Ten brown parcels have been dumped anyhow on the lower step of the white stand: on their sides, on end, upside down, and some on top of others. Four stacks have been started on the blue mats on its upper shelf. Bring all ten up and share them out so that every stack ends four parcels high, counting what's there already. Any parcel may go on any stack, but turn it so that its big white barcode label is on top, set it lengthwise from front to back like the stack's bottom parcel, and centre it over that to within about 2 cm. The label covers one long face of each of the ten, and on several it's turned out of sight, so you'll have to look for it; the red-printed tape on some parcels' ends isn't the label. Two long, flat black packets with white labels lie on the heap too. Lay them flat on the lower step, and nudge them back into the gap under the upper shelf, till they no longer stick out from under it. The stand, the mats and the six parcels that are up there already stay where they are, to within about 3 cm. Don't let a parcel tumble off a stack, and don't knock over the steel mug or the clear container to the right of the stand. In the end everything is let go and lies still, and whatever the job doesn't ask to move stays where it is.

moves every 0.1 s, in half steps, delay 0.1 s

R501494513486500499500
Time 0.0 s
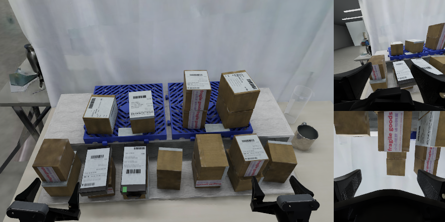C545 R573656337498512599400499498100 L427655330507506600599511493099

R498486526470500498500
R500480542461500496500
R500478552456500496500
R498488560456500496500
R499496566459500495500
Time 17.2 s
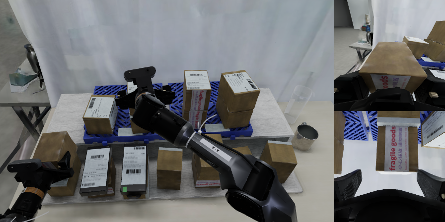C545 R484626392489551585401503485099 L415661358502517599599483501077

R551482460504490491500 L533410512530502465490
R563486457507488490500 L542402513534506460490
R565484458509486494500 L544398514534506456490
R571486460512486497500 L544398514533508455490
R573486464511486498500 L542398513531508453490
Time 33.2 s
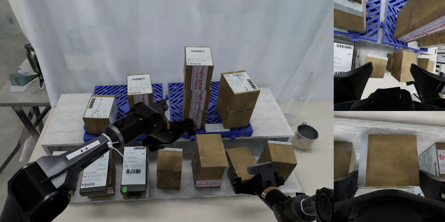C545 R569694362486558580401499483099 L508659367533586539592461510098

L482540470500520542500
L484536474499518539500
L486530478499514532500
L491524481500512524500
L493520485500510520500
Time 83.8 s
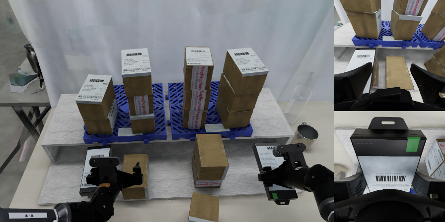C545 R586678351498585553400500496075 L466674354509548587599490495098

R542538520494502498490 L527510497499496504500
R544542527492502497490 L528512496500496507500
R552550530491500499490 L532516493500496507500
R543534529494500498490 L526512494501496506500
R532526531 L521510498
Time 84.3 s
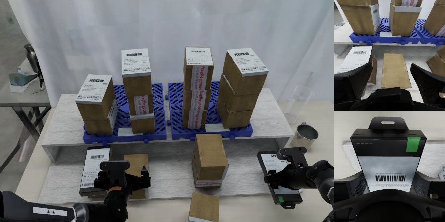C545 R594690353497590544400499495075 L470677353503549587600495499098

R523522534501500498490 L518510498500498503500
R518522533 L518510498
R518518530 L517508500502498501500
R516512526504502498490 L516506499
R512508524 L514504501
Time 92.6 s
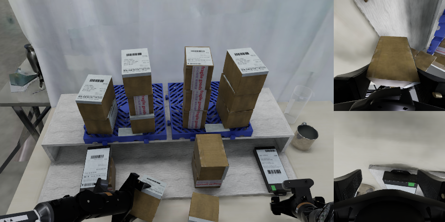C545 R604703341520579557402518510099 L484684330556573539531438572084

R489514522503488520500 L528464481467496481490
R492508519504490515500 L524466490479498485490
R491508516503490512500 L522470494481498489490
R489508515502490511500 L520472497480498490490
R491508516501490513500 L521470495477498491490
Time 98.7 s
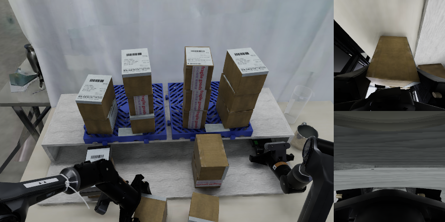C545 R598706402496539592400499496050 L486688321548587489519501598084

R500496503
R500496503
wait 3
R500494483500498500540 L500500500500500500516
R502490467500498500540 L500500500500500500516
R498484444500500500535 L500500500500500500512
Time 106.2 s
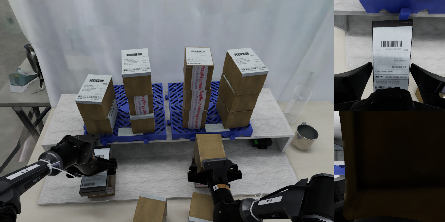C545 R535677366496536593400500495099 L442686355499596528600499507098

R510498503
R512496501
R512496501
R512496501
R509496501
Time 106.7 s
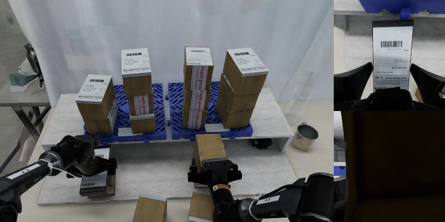C545 R535677366496536593400500496099 L442686355499596528600498508098

R506498502
R503498500
hold
hold
hold
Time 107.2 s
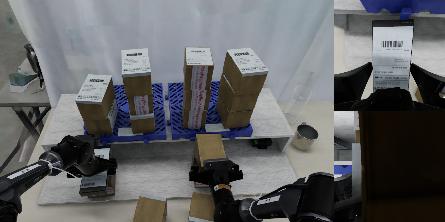C545 R536677366497535594400500497099 L442686355499596528600498508098

hold
R500500500500500500461 L500500500500500500461
R500500500500500500461 L500500500500500500461
R500500500500500500474 L500500500500500500475
R498500499500500500475 L500500500500500500482
R498500499500500500476 L500500500500500500483
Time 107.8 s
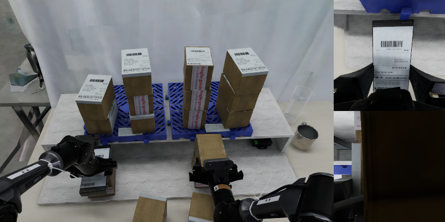C545 R536677366497535594400500497085 L442686355499596528600498508077

R500500500500500500476 L500500500500500500483
L500500500500500500483
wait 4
R502488484 L501494496
R502478467 L501490491
R514458463497492500490 L501486486
R528438468496484502490 L500480480
R542434483497472498490 L504476478
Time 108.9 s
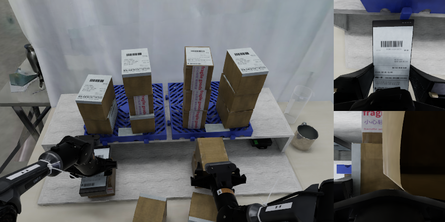C545 R538674360493539592400500493085 L441686354499596527600499509077

R552440493500466490490 L508470479
R551450497505464479490 L517464483
R543452499509462470490 L522460486506504499490
R534452500513464462490 L529458491507506497490
R532452501513468458490 L532456496508506499490
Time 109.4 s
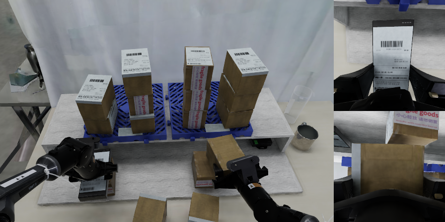C545 R549669358479545587404510472085 L444683349499597525600499508077

R528452503513472455490 L539454504510506497490
R527446507513474455490 L544452507511504495490
R525438510514474456490 L548452512514502495490
R525436513514476456490 L551452515515502493490
R523438512513476455490 L550454519515500493490
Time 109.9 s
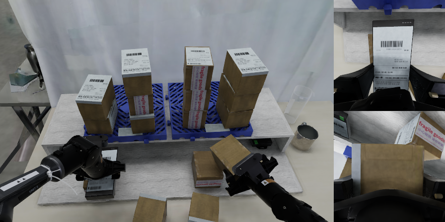C545 R554668356477553582419536454085 L452679349500596528600498505077

R523440512510476455490 L551458522515498493490
R525440510510476455490 L551464525513496492490
R525442510509476457490 L551472525513496492490
R522442511507476456490 L552480523510496493490
R521442512506476457490 L554486524510496493490
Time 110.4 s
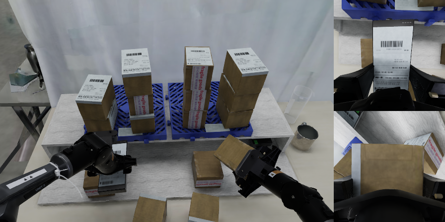C545 R558665355479562576443555439085 L460676351502594533600495508077

R521446512504476456490 L554496524510496493490
R523452512502476457490 L554504521509498491490
R521456512500476458490 L547512517506500495490
R521458512499476460490 L543516512505504496490
R519460514499476460490 L540520509504504498490
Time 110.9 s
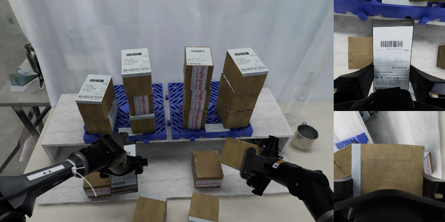C545 R562663354484571568474564427085 L468681353502594533599494511077

R519460514496474460490 L537524507501506498490
R518464516496474460490 L532528503500506500490
R517466515494472461490 L529530501499506502490
R514468515494472461490 L527532500499506502490
R511470515493472463490 L524534498497506500490
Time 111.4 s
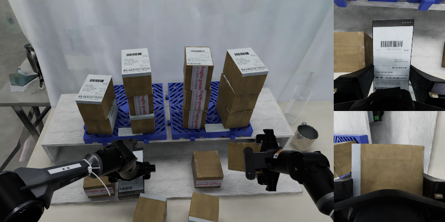C545 R566662354492581558504558419085 L472690352500595530600497509077

R511474515493470463490 L523534499497506500490
R510478517491470464490 L522532501
R507484517491470464490 L520528507500504500490
R506488519489470465490 L517524515
R505494521489470465490 L512518524
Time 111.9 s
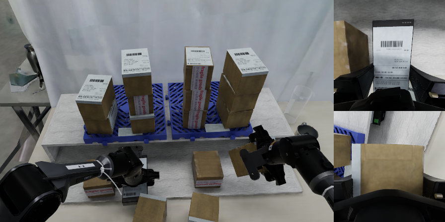C545 R569664355502589546534543416085 L474699352498597526600500507077

R505500521487470466490 L512510531505502496490
R502508524485470467490 L510504537506502495490
R501512526485468467490 L511500540506502495490
R497522528483468468490 L510498537506504495490
R496530529482468470490 L511496535507504497490
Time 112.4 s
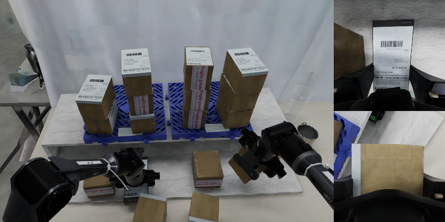C545 R570671357513593534559520422085 L474705355498597525600500507077

R494544528481470472490 L512494531507504497490
R494548528484472474490 L512492531506502495490
R495536524491480481490 L513490527506502495490
R496528522498486489490 L512490524505502496490
R498524516504492495490 L510492520505502496490
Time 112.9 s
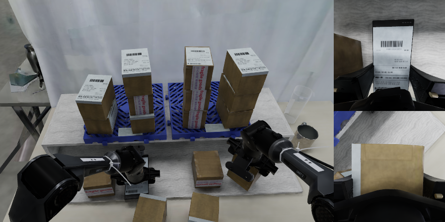C545 R569683359522595524572501431085 L474706359498597526600500507077

R502524511505496496490 L509492519505502496490
R501520508 L509492519
R501508508 L508492516
R500504510 L507492515
R500504510 L507494515
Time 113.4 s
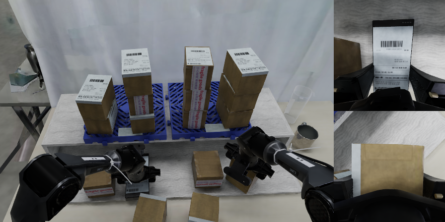C545 R569689360522594524573500432085 L474706360499596527600499507077

R501506508 L508494516
R501506508 L507496517
R501506508 L508496516
R501500508 L507496515
R501496508 L506496512
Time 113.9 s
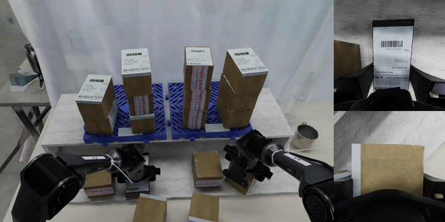C545 R569691360522594525573501432085 L474706361499596527600499507078

R503496507 L507496510
R501494506 L507496510
R501494506 L507496510
R501494506 L507496507
R502494504 L505496506
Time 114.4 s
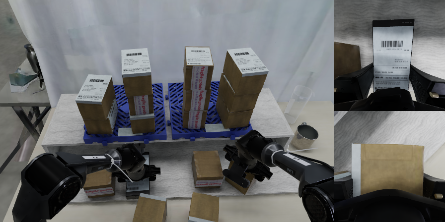C545 R569692360523594525573501432085 L475707361499596527600499506078

R502496504 L504496505
R500496503 L504496505
R500496503 L504496505
R500496503 L503496502
L503496502
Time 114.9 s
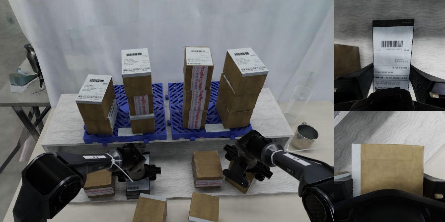C545 R569691360523594526574501432085 L475706362499596527600499505078

L502496501
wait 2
R500498500500500500516 L502498501500500500522
R499498502500500500516 L500498500500500500522
R500498500500500500512 L501498498500500500516
R501502496 L493502493
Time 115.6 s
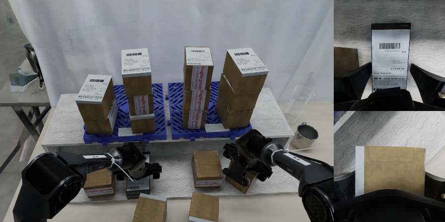C545 R569691362523594527574502432099 L476706363501596529600497505098

R500504493 L493504493
R500504493 L493504493
R501504496 L493502493
R501504496 L493502493
R501504496 L495502494
R497494493 L495482489
R497482490 L496462485
R494472488 L496438478500502497500
R491466486 L501426471500506493500
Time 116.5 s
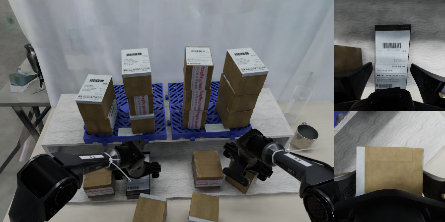C545 R569689361523593527574501432099 L475701362500596529600498506098

R490472490 L504442474500508493500
R487466488499498502500 L505444466503514485500
R485458484 L503438458506520477500
R476450472500494503500 L502436457515524469500
R468450462502490504500 L503438465520522462500
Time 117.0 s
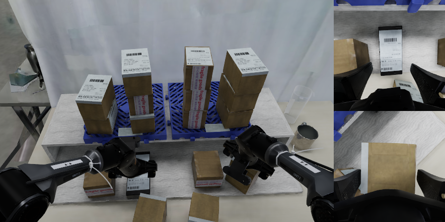C545 R567681358523593528575502433099 L474687354514594531599487495098

R461458452501486506500 L498450479527516463500
R457466447501482506500 L493456485530512462500
R455480440499480504500 L486466495535504466500
R454492437498480503500 L482470502539498469500
R452502436495480504500 L471478509543490474500
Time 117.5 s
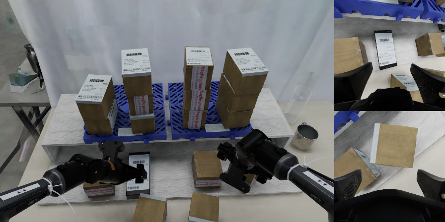C545 R557674349515593533583506444099 L471680349538581545593466484098

R451508438493480503500 L465482514544486480500
R450512439493482500500 L457486518543480492500
R449516441493482500500 L450490521543476499500
R449514444494482498500 L448492521539474508500
R469510461496490499500 L463492517527480510500
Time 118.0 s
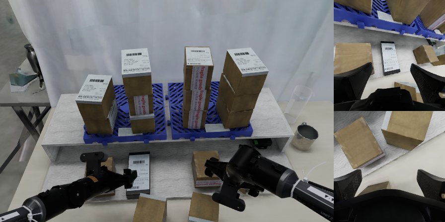C545 R546675338509594533591506458099 L463679350536563569592464485098

R470508463495490496500 L458494514525480516500
R464506461498486496500 L449500505521476522500
R452506453498482496500 L442502502521474530500
R469504468498488496500 L454500502515480523500
R473504473499490494500 L456500496509480521500
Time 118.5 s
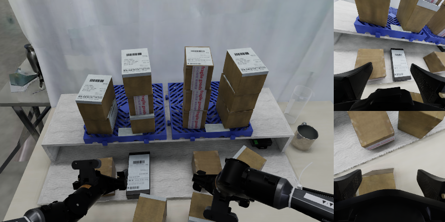C545 R537675329505594533595506468099 L454679351517556581598479494098

R473504476499490494500 L460502491505480521500
R470502476499490494500 L458504490504480522500
R476500485500494497500 L466504493503484517500
R481502489501494496500 L472508494502486514500
R483504490501496496500 L476512495501488513500
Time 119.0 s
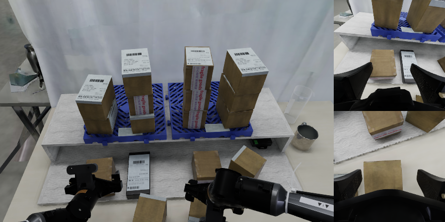C545 R533676325504594533597505475099 L448679349503555583599489504098

R483504490499496494500 L478516496498490513500
R483504493499496494500 L478516496498490513500
R485504494499496494500 L480516498499490512500
R486504492501496496500 L480516498499490512500
R486504492 L481516496499492512500
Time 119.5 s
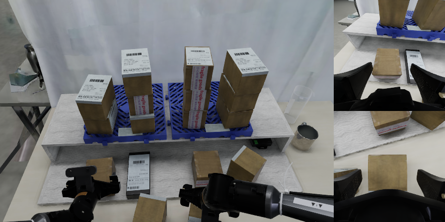C545 R530677323504594533598503478099 L445681348495556583599495509098

R491502496 L485512497499494509500
R494502501 L490508497500496507500
L493506500499496504500
L493506500
L494504501
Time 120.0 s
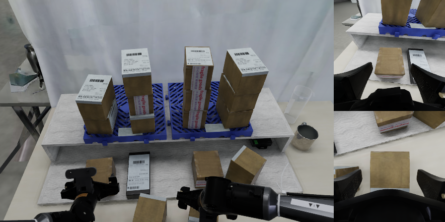C545 R529677322504594533598503479099 L444682348493556583599497511098

L494504501
L494502501
hold
hold
hold
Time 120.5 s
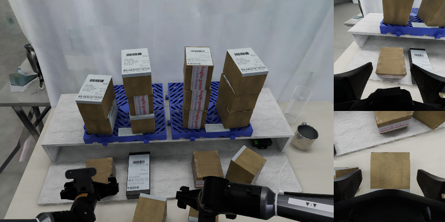C545 R529677322506594533598502479099 L443683348491556582599498512098

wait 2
R500524497500500497500 L500520510
R499548494 L499538522
R500564493 L499548529
R499564494 L500548527
R498554496 L502540524
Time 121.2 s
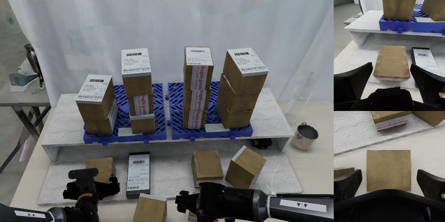C545 R529684321508594533598499478099 L442689352490556582599499513098

R498536496 L502524514
R499532494 L501520513
R501530496 L496516512
R501530496 L496518512
R501528496 L496514512
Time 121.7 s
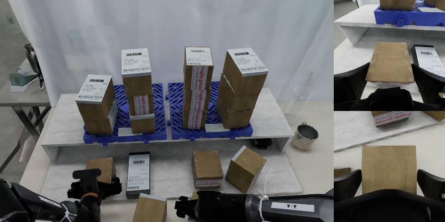C545 R529690321508594533597500478099 L443695354491557582599498512098

R501526496 L497514510
R501526496 L497512510
R501526496 L497512510
R501520496 L497508510
R502514497 L498502506
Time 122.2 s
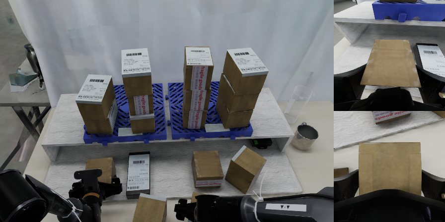C545 R529694321508594533597500478099 L442698356491557582599499512098

R502510497 L499498504
R504508495 L499496504
R505508496 L499498504
R505508496 L499498504
R502506497
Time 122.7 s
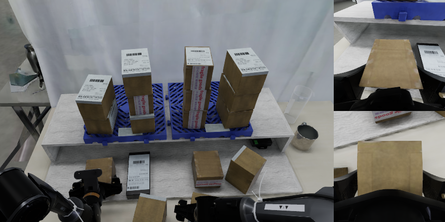C545 R529695321508594533598500478099 L442698356491557582599499512098

hold
hold
hold
hold
R500500500500500500461 L500500500502500501461
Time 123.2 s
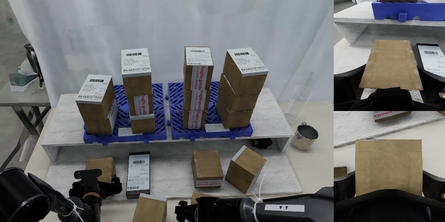C545 R529695320507594533598500478099 L442698356491556582599499512098

R500500500500500500461 L500500500502500501461
R500500500500500500475 L500500500500500500470
R502500501500500500481 L498500499500500500470
R502500501500500500482 L498500499500500500471
R500500500500500500482
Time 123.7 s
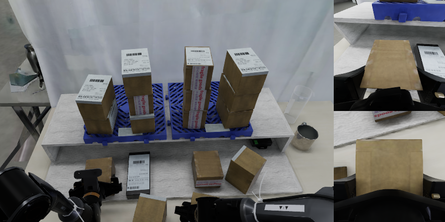C545 R529695320507594533598500478078 L442698357491556582599498512089

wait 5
R501478496500502503490 L497480498499502502490
R501458491501504506490 L495460496498504503490
R502434497503512517490 L485456489491516506490
R502416504503522527490 L472458487489526509490
R498408513506528536490 L469470485487534515490
R496410519507532542490 L473478486488542521490
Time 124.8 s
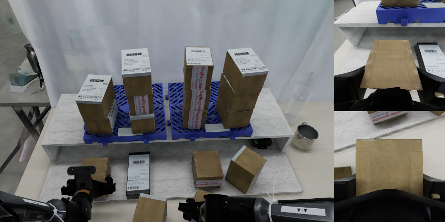C545 R530686320501594534595509471078 L437693353496563578600503502089

R496414522506534544490 L478480489490542525490
R497414525506534544490 L482478494490542527490
R496414526507534545490 L484476498492542529490
R496414526506534546490 L485472504493542530490
R494412528508534547490 L488464513496540529490
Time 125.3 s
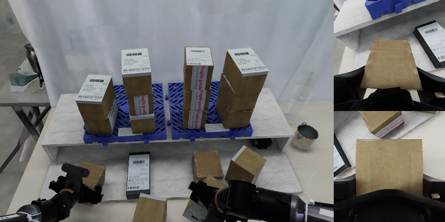C545 R531674324487591539582532452078 L432693349505572569595519473089

R494408528508534547490 L486464512496538529490
R492406531509534549490 L488466513495538531490
R494402533508534550490 L488466513495538531490
R493400534510534551490 L488466513495538531490
R493396534511534553490 L488466513495538531490
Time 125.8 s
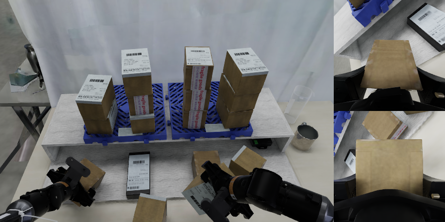C545 R532662329476586545558550436078 L429690349507579561579533449089

R491392536511534553490 L488466513495538531490
R493390537511534553490 L488466513494536533490
R496386536513532554490 L488466513494536533490
R497384538514532552490 L487466515494534533490
R499380539516532553490 L487468515494532533490
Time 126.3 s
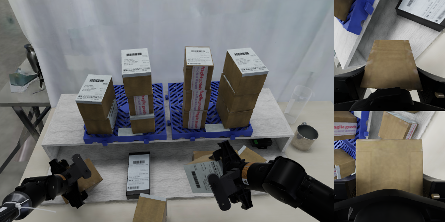C545 R533649336468577555527563427078 L426687349503585553555542428089

R502378538516532553490 L488470516492532531490
R505374538516532553490 L488472516491534533490
R505372538516532553490 L489474515488534533490
R507370537517532554490 L489474515488534533490
R511368540517532554490 L489476515488532533490
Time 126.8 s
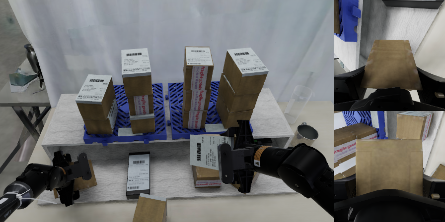C545 R535633343465567565492567426078 L423685350495590544528544414089

R512368541517532554490 L489478515488532533490
R514368542517532552490 L488478513487532535490
R514370545517532552490 L487478515487532535490
R516372546517532552490 L485478514486530537490
R518378547516530549490 L485480514485528534490
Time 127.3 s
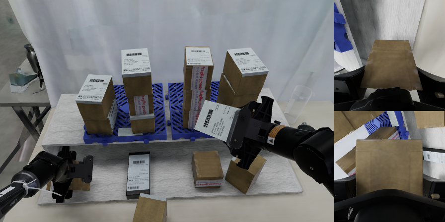C545 R540617352467556576457563435078 L420684352483592536499537407089

R516384543517526545490 L486482512488524531490
R513396537517522537490 L489482512488520526490
R506414522519512528490 L493482510494512518490
R506420519518510526490 L493482510497510515490
R506422519518510523490 L494484508496508512490
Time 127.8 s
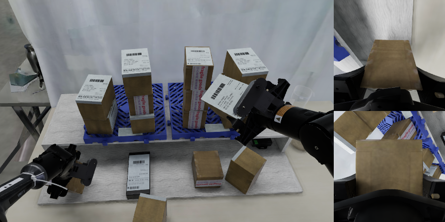C545 R543608359470551581438555443078 L418683352473591532482528406089

R503422520518510523490 L496484509495508514490
R504424518518508523490 L496484509496508512490
R505426514518506520490 L494484508496508512490
R505426514519506518490 L494484508497506510490
R502426511519506518490 L494484508497506510490
